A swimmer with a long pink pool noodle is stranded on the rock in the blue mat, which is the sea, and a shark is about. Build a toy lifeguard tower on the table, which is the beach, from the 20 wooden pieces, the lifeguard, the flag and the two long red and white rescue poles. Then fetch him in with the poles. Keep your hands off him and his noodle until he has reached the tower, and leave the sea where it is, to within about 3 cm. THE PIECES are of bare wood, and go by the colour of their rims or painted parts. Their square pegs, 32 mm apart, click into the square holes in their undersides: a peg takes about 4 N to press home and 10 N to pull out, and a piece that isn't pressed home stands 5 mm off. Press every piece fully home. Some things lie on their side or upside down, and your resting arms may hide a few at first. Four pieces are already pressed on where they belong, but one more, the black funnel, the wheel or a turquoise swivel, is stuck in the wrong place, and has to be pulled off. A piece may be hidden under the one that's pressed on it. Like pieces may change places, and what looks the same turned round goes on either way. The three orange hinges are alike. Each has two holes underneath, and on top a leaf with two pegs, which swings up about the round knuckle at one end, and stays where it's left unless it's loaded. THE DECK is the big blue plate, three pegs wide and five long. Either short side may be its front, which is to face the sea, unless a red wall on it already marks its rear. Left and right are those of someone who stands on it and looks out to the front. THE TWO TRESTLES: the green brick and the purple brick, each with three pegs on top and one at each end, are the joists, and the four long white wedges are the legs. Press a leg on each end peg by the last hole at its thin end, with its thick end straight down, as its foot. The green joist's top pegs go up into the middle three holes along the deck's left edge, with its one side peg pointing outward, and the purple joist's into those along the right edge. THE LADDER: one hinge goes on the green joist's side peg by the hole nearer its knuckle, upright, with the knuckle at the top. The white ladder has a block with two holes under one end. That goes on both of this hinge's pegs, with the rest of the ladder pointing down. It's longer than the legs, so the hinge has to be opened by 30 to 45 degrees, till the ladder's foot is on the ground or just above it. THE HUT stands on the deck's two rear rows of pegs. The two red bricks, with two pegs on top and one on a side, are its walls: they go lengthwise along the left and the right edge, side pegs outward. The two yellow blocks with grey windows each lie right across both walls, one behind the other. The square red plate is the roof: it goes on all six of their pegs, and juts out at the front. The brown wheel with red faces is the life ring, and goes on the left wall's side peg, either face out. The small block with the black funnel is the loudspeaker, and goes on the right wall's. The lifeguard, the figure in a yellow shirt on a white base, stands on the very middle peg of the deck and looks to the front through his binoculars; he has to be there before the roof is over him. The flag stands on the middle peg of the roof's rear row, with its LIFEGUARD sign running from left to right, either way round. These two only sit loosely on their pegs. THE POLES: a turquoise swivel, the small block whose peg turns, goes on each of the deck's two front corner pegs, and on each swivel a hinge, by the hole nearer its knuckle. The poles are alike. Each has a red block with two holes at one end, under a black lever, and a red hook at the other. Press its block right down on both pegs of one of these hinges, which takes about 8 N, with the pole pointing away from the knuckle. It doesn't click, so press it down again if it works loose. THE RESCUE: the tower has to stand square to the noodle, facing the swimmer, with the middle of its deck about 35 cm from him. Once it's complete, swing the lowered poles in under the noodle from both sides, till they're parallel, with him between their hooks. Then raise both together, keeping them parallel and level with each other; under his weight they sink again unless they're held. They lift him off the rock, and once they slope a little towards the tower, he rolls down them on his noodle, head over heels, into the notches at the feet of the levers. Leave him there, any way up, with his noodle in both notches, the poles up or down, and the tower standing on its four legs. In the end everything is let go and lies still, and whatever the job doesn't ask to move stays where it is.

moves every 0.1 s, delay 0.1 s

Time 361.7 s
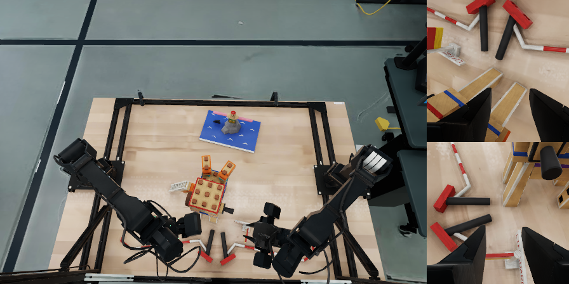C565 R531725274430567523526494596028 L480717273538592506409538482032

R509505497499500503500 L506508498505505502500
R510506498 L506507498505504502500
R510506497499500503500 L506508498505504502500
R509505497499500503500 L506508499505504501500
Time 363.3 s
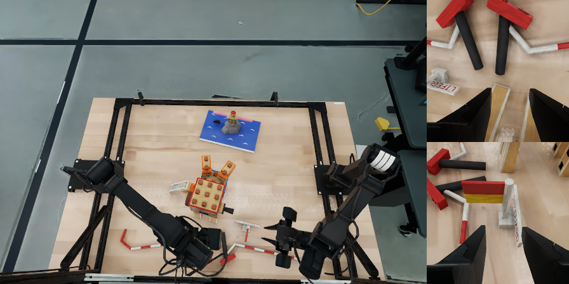C565 R548740274423560522524495597028 L491732270524596513403523508032

R508506502499500503500 L507509498498503505500
R507506503499499503500 L507508498497503504500
R506505503499499503500 L506507498496503504500
R506504502499499503500 L506507498497502504500
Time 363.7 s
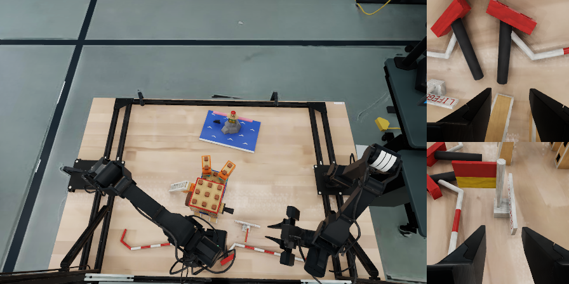C565 R552743275421558521523496597028 L494736269518598509402517512032

R505503502499500503500 L505506498497502504500
R505503502498500503500 L504506498497502503500
R504503501498500503500 L504505499498502503500
R504502501 L504505499498502503500
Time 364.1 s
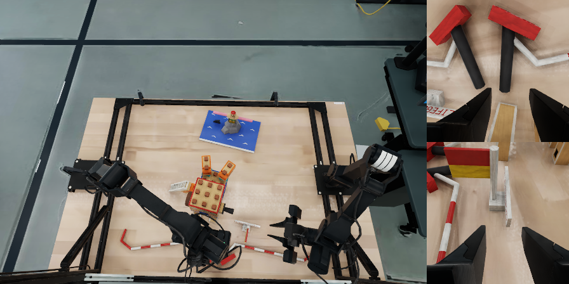C565 R554746277419555521522496597028 L496738269513599504402512513032

L502503499
R499500500 L501504499
R497501500 L502505499499501501500
R497501501499499502500 L502505499
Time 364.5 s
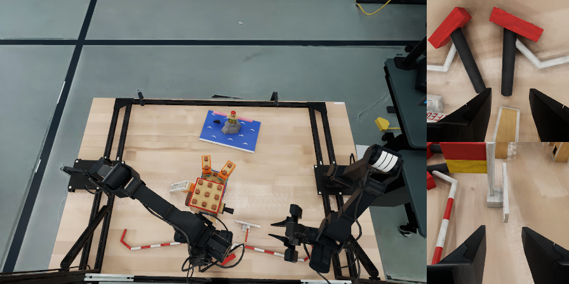C565 R555747277419555520522497597028 L497739269511599502402510515032

R498501501 L502505499498501501500
R497500500 L502504500
R497500500 L502505499
R497500500 L501505500499501501500
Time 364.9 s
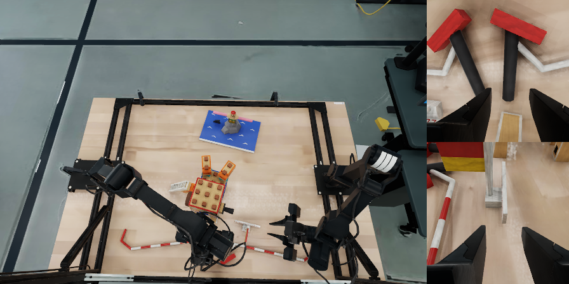C565 R554748278418554520522497598028 L498741268510600500402510515032

R498501500 L501505499
R498501500 L502505500498501502500
R497500500499500502500 L502505500
R497500501 L502504499
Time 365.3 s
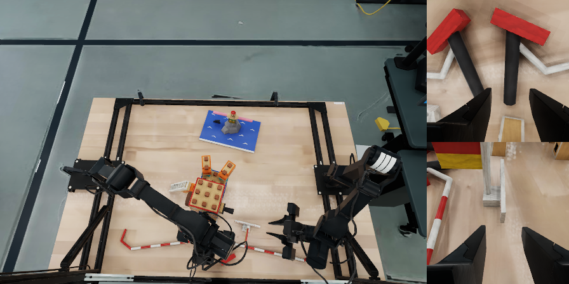C565 R554750279418554519522498598028 L499743268508600498402508516032

R497500501 L501505499499500501500
R497500500 L501504499
R498498499 L501502500
R499497498
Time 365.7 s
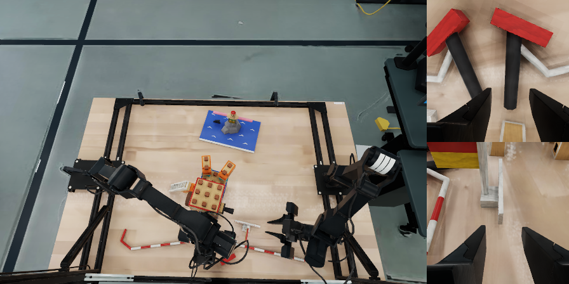C565 R553751280418553520522498598028 L499744268507600497402507516032

R499497497
R499497498
R498497498
R499498498
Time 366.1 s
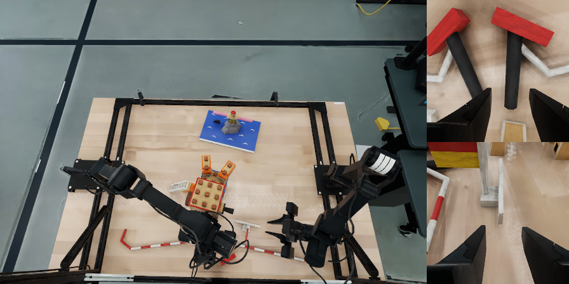C565 R553751280418553519521498598028 L499744268507600497402507516032

R499498499
hold
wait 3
R495502501 L500505500
R490503502500500501500 L500509499500501501500
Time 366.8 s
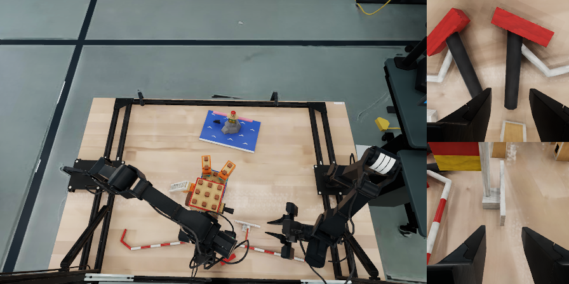C565 R552750279417553519522499598028 L499745268507600497402507516032

R489504502 L500511499
R493503501500500501500 L500507499
R494503502 L500506500
R493504502 L501506500
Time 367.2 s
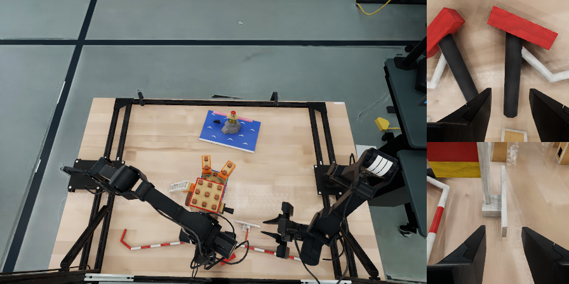C565 R549751280416551519522499598028 L499748268506600497402506517032

R493504502 L500507500
R494504501 L500507500
R494503501 L500507500
R495503501 L500504500
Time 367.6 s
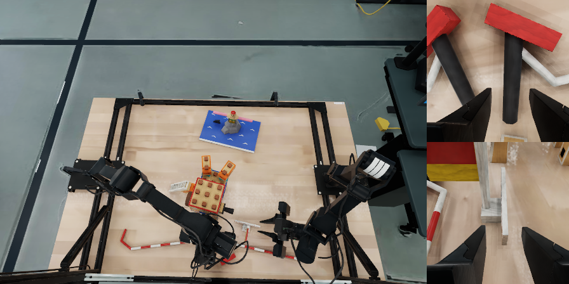C565 R546753281416551519522499598028 L499751268506600497402506517032

R496503501 L500504500
R496503500500500501500 L500503500
R496503501 L500504500
R496503501 L500503500
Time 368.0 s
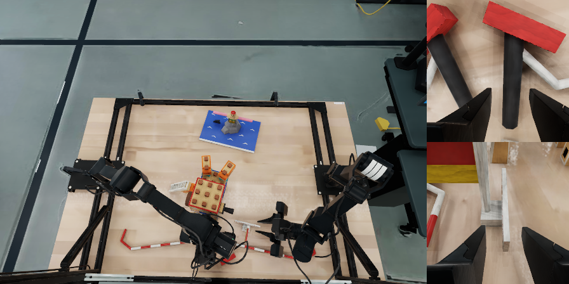C565 R544754281416551519522500598028 L499752268506600497402506517032

R496503502 L501503500
R496503501 L500504500
R497503501 L500504500
R497502501 L500505500
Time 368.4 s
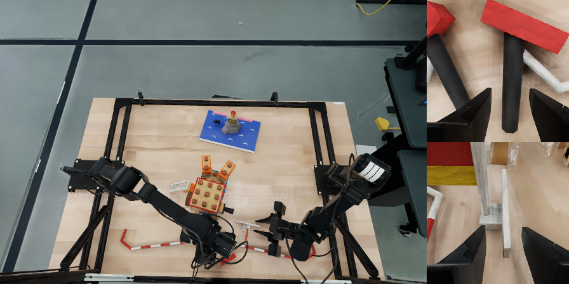C565 R543755281416551519522500598028 L499754268506600497402506517032

R496502501 L500504500
R496503501 L500503500
R496503500 L500504500
R497502500 L500503500
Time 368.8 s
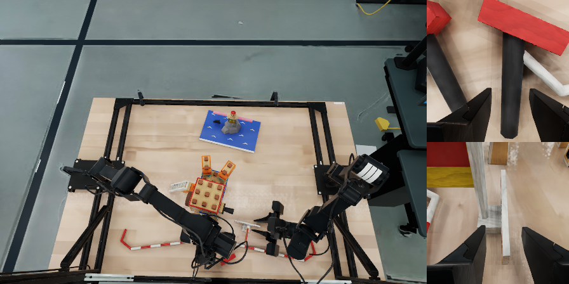C565 R541756282416551519522499598028 L499755268506600497402506517032

R498501500500500500472 L500502500499501500468
R499501500500500500472 L500500500499501500468
R500501500500500500485 L501499500500500499481
L501499500500499499484
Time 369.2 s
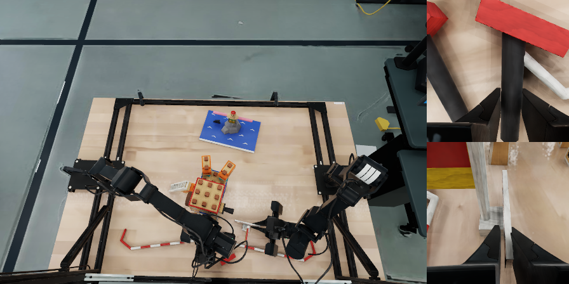C565 R540756282416550519522500598005 L499756268506600496402506517016

L500499500500500500484
L500500500500500500484
hold
hold
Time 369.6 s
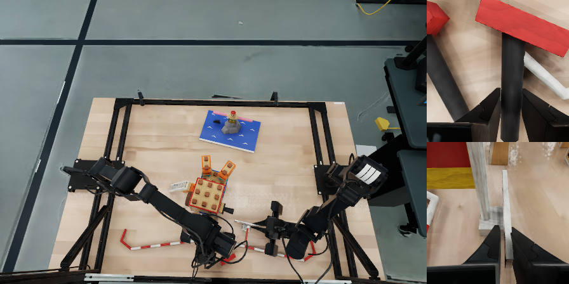C565 R540756282416550519522500598005 L499756268506600497402507517016

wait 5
R500497500 L499494501
R500493500 L498488502
R500495500 L499490502
R500494500 L499490501501501499490
R500494500 L498489503502502499490
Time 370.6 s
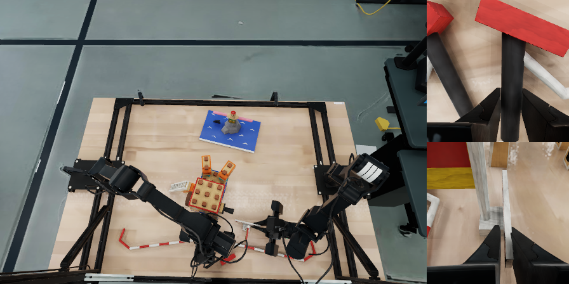C565 R540754282416551519522499598005 L499753269506600497402507517016

R500492500 L497485503502502499490
R500491500 L495486504504503497490
R500490499 L494487505506505496490
R500490499 L493488506507506495490
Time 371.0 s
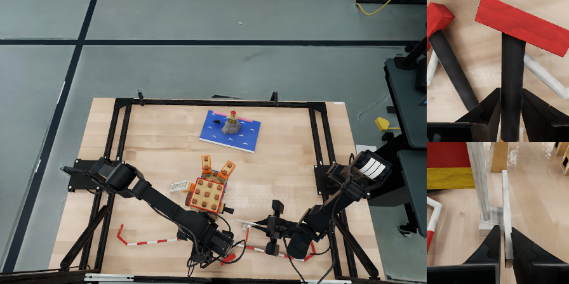C565 R541751282416551519522499598005 L497747270510599502403509522016

R499493500 L496492505504504497490
R499493499 L495492504504504497490
R498490498 L494490504505505496490
R497488498 L492487504506506495490
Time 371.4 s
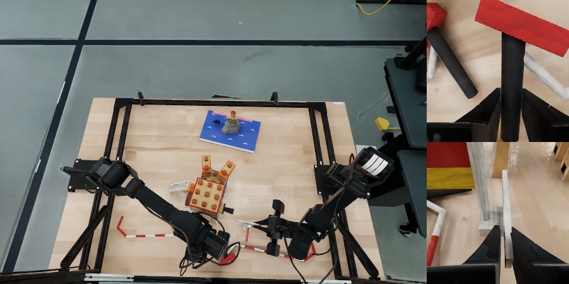C565 R540749282416551519522499598005 L495744272514599507405512528016

R497488498 L493487505506506496490
R498493499 L496493503503504498490
R498494498 L496493501502504497490
R496492497 L494489500502505496490
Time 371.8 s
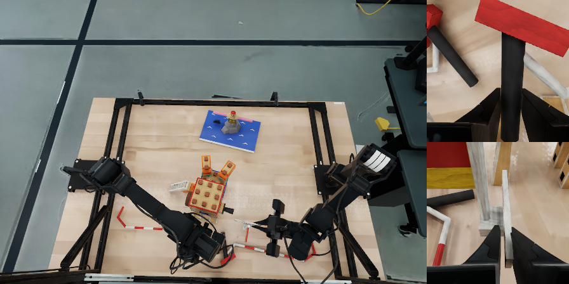C565 R539745281416551519522499598005 L492740273520597511408515536016

R495489496 L493486499502506496490
R495489496 L494486499501506496490
R495490496 L494487500502506496490
R496493498 L496491500501504497490
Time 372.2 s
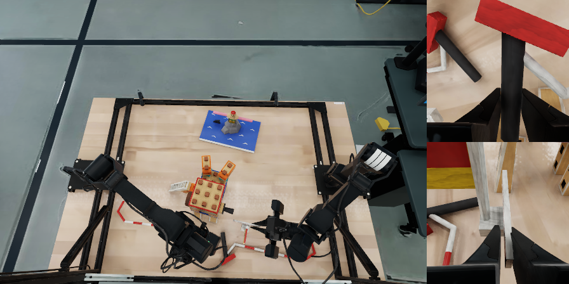C565 R537741280416551519522499598005 L490734273527596511413519545016

R497492498 L496491499500504497490
R496492498 L496488497499504497490
R495490496 L495486497498505497490
R495490497 L494486496498505497490
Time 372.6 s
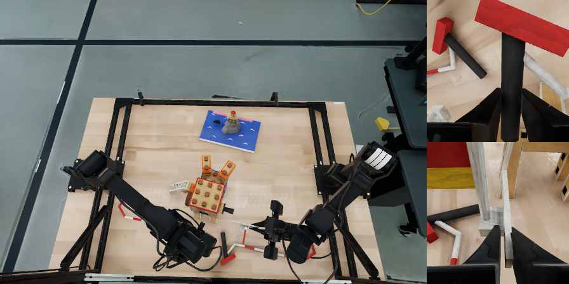C565 R536739279416551519522499598005 L488731272531595509416523549016

R495490497500501500496 L495487497498505496490
R495490497 L495486496498505496490
R496493498 L496491498498503498490
R496493498 L497490499498503498490
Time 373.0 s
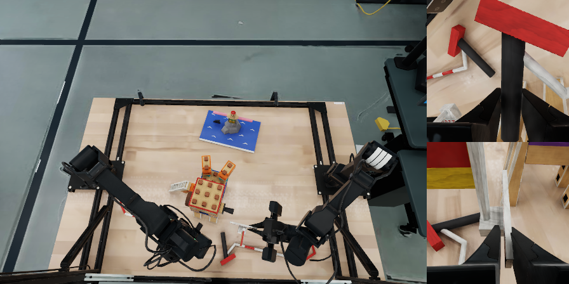C565 R534735278416551520522499597005 L486725271536593504420528553016

R496491498 L497488499497503497490
R495489497 L496486498496504497490
R495490497 L496486499496504497490
R495490497 L495485499496504497490
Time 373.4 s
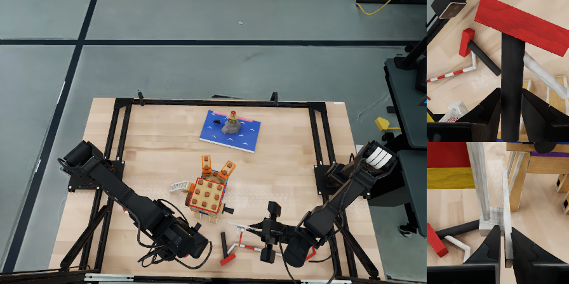C565 R532732277416551520523499597005 L485721271539592499424534555016

R494490497 L495486499497504497490
R497493498 L497491499498503498490
R497493499 L498491501498503497490
R496491499 L497488502497503496490
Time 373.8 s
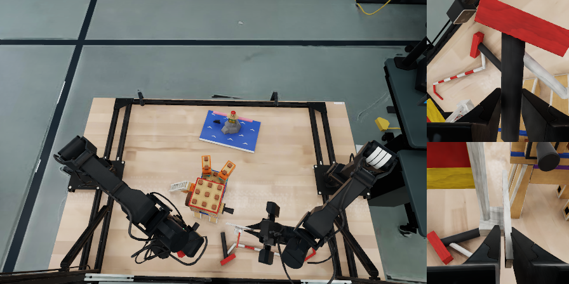C565 R531729276416551520523499597005 L483716271543590493428539557016

R495488497499500500496 L497486503497504496490
R495489498 L497485503497504496490
R495490498 L496486503497504496490
R495489498 L496486503497503496490
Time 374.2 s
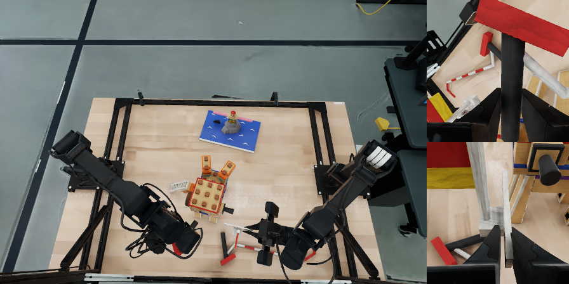C565 R529726275417551520523499597005 L482711272547587487433545559016

R497493498 L498491501498502498490
R497493499 L498491503499503497490
R496490499 L497489505499504495490
R495488498 L496487506499504494490
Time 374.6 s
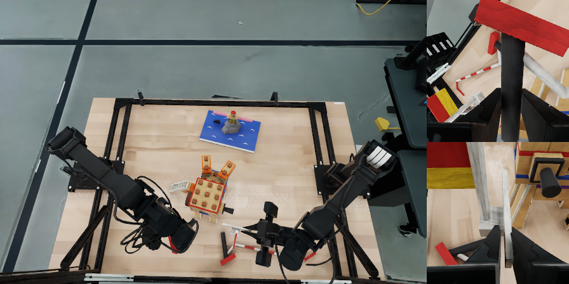C565 R527723274417551520523499597005 L481707273550585483437550560016

R495488498 L497486506499504494490
R494487498 L497486507499504494490
R496491499499501500496 L498490505499503495490
R496490499 L497492506500503495490
